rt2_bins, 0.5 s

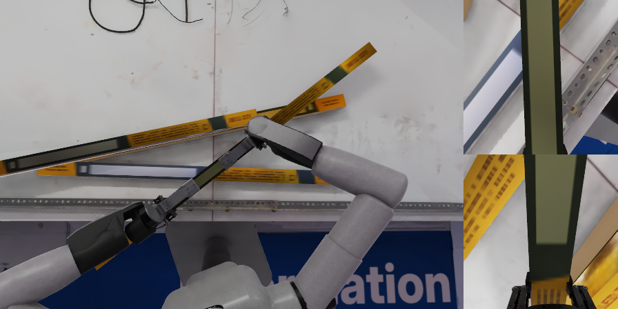R 421 -292 77, 7 -12 -99, 95 30 3, 42. L 301 69 70, 7 -12 -99, -95 -30 -3, 42. Camera 305 -100 1085, 9 -10 -99, -34 -94 6

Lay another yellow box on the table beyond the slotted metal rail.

0 122 132 143 128 129 124 125 130 135 143 128 129 124 127
